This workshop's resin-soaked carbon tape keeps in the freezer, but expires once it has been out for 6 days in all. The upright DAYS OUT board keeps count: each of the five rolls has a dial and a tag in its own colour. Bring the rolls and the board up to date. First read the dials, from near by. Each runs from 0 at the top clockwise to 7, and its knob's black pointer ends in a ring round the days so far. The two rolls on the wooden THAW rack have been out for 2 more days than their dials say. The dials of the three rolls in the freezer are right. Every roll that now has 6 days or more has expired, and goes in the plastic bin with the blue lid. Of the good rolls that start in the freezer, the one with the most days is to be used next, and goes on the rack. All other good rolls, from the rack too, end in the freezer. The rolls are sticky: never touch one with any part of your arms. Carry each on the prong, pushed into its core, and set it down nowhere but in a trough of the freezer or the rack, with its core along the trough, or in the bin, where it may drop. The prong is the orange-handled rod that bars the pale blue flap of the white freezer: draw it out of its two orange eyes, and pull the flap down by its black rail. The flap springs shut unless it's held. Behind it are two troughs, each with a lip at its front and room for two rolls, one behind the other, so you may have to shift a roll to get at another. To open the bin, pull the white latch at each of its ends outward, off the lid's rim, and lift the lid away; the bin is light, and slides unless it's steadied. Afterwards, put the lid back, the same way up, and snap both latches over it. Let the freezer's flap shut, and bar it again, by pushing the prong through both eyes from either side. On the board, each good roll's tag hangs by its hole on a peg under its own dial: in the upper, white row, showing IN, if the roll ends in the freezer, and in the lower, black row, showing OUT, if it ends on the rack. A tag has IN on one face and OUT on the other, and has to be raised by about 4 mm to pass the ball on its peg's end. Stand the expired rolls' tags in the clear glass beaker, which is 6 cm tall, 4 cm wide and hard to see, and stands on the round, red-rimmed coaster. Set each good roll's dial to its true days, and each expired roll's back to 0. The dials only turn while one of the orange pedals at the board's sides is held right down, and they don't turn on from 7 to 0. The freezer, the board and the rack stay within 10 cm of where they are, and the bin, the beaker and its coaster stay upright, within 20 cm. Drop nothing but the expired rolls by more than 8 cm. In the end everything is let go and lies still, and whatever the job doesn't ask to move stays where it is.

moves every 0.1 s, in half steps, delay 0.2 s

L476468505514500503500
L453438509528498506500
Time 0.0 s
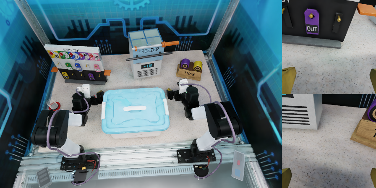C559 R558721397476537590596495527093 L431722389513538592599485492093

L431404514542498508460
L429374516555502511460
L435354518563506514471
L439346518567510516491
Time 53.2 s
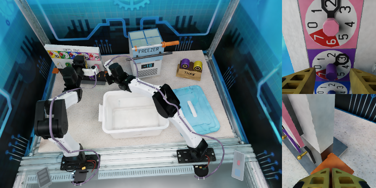C559 R450716419443547567576500565000 L422681419508501600498600499041

R502512498 L493496482
R504512498 L492496461
R502512498 L470496464
R502512498 L454494469502500498500
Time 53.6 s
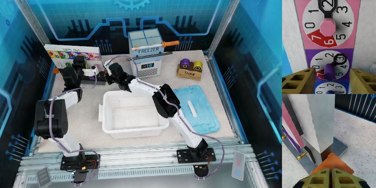C559 R450716419443547567576500565000 L422681419508502600498600498041

R502512498 L443492483
R502512498 L461496484502502496500
R502512498 L479494489502504496500
R504512498 L484494491502506496500
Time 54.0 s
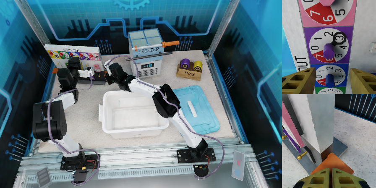C559 R450716419443547567576500565000 L413681417504502600498600498041

R502512498 L479494491502506496500
R502512498 L474494492502504494500
R502512498 L480494495502504494500
R502512498 L484494497502504494500
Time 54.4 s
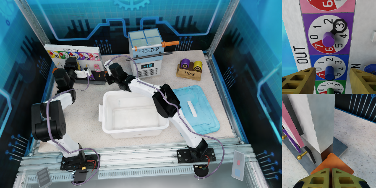C559 R450716419443547567576500565000 L410681416505502600498600498041

R504512498 L484494499502504494500
R502512498 L480494501502504494500
R502512498 L484494499502504494500
R504512498 L492496498502504494500
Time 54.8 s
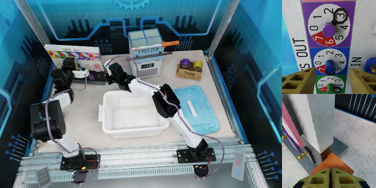C559 R450716419443547567576500565000 L408681416506502600498600498041

R504512498 L498496498502504494500
R502512498 L498496498502504494500
R502512498 L498496498502502494500
R504512498 L498496498
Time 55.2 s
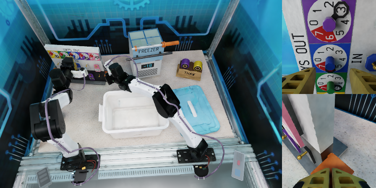C559 R450716419443547567576500565000 L407681416506502600499600498041

R502512498 L496496498
R502512498 L496496498
R502512498 L498494498
R502512498 L500494500
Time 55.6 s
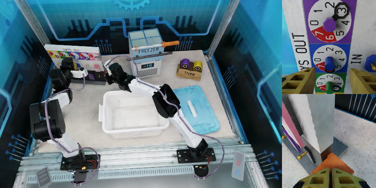C559 R450716419443547567576500565000 L407681416507502600501600498041

R504512498 L500496500
R502510498
R502512498
R502512498
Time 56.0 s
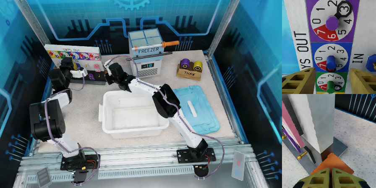C559 R450716419443547567576500565000 L407680416507501600501600499041

R502512498
R502512498
R502512498 L500502508
R504512498 L501502518
R504512498 L500498526
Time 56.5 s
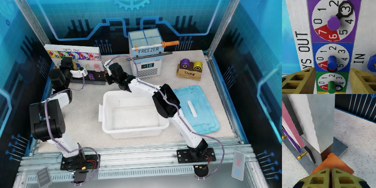C559 R450716419443547567576500565000 L407680416507501600501600499041

R502512498 L500492530
R504512498 L503490520
R502512498 L503494512
R502512498 L502496506
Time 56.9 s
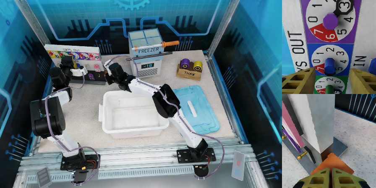C559 R450716419443547567576500565000 L406681420507500600501600499041

R502512498 L502496506
R502512498 L502496506
R504512498 L504498504
R502512498 L502500504498498500466
R502512498 L502504502496498500466
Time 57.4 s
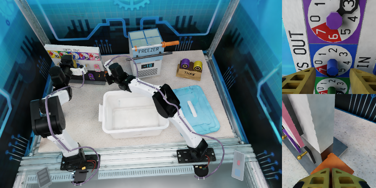C559 R450716419443547567576500565000 L406680420507500600501600500041

R504512498 L502504502496498500483
R504512498 L502500502498498502494
R502512498 L502500502498498502494
R504512498 L502500502498498502494
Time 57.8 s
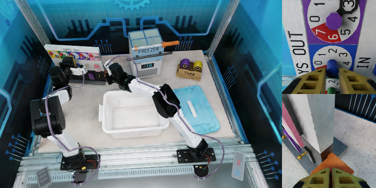C559 R450716419443547567576500565000 L406680420507500600501600499014

R502512498 L502500502495500456490
R502512498 L502500502491500411490
R502512498 L502500502487500373490
R504512498 L502498502487500353490
R504512498 L502498502487500343490
R502512498 L500496502487500337490
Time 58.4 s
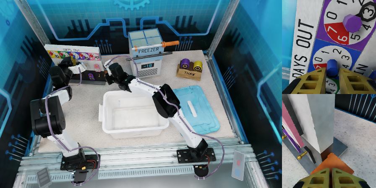C559 R450716419443547567576500565000 L406681420508501600546588495014

R502512498 L500494502488500335490
R504512498 L498494502488500335490
R502512498 L498492502488500335490
R504512498 L496492500488500335490
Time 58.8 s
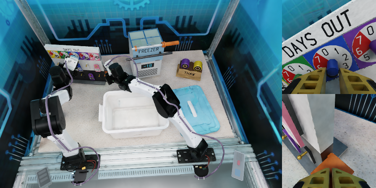C559 R450715419443547567576500565000 L407682420509502600595530491014

R504510498 L494490502488498335490
R504510498 L494490502488498335490
R504510498 L494492502488498335490
R504510498 L490492501488496335490
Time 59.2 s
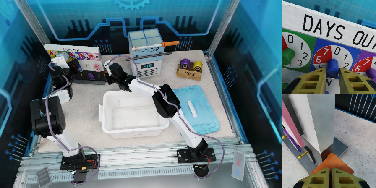C559 R450716419442547567576500565000 L408681420510501599588453491014

R504510498 L490492501487496337490
R504510498 L488494501485496337490
R504510498 L486496501489496381490
R504510498 L486498501492494425490
